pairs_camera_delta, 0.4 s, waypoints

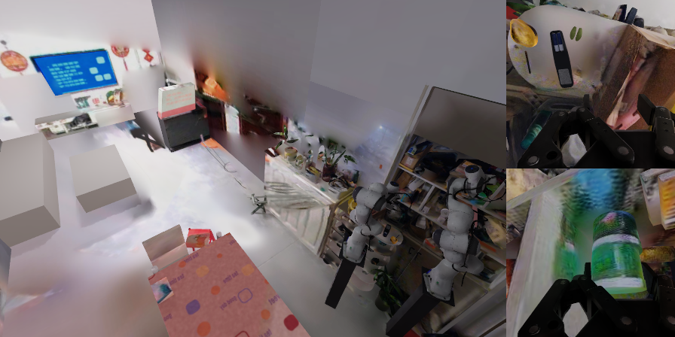R 1635 163 1686, 72 48 51, -16 -60 78, 63. L 1154 369 2123, 9 73 68, -71 -43 56, 64. Camera 1805, 0 -79 -61

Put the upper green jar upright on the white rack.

R: position x=-3 y=-1 z=+2 rotation rx=+0.0 ry=-0.3 rz=-0.2 grip=-40 | L: rotation rx=+0.0 ry=+0.0 rz=+0.0 grip=+1
